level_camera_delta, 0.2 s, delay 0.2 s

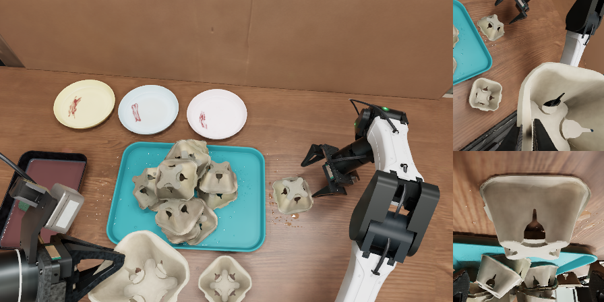R 231 765 331, -61 78 -13, 21 0 -98, 85. L -132 423 72, 77 57 27, 62 -60 -50, 8. Camera 847, 2 88 47, 100 -2 0

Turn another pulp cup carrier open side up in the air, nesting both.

R500500500500500500501 L502496499501501498492
